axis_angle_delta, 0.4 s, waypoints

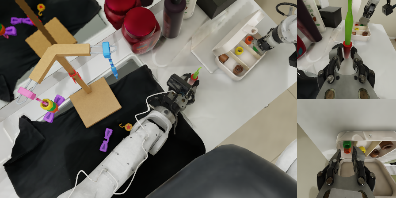R 293 -569 44, 22 3 -97, -13 99 0, 35. L 332 -285 63, 26 -95 -18, -96 -27 3, 21. Camera 211 -7 980, 17 -13 -98, -61 -79 0

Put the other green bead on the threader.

right position: 0.0 0.0 -0.9; rotation: 0.68 -0.33 -0.66 0.2; gripper: 3.4
left position: 0.0 0.0 0.0; rotation: -0.09 -0.58 -0.81 0.1; gripper: 0.0
